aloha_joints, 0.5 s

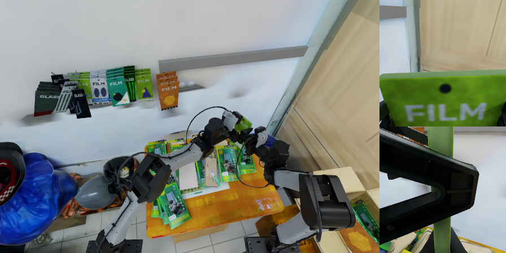R joints -3 93 33 53 -33 -3, 425 -240 182, 86 50 -10, 50 -87 -1, 8. L joints -47 137 110 25 13 -5, 446 -225 241, 50 -86 -3, -86 -50 9, 88. Camera -84 39 869, 63 -3 -77, -2 -100 2
[-0.823, 2.383, 1.913, 0.443, 0.221, -0.082, 0.90, -0.050, 1.616, 0.573, 0.925, -0.572, -0.056, 0.08]

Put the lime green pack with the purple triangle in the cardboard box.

[-0.823, 2.376, 1.905, 0.444, 0.222, -0.082, 1.00, -0.050, 1.619, 0.573, 0.925, -0.572, -0.057, 0.02]
